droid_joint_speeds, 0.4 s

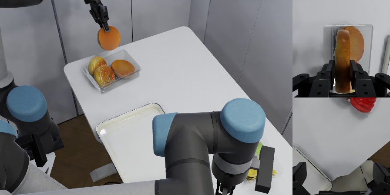R joints -205 -117 107 -82 -90 18, 333 -300 339, 3 -1 -100, -68 -73 -1, 85. L joints -145 -79 105 -97 -122 31, 378 565 155, 8 -59 -80, 13 -79 60, 20. Camera 1 -580 1157, 28 57 -77, 90 -44 0

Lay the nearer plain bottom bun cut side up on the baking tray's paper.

[0.00, 0.00, 0.00, 0.00, 0.00, 0.00, 0.00, -0.08, -0.12, 0.06, -0.04, 0.07, -0.12, 0.76]
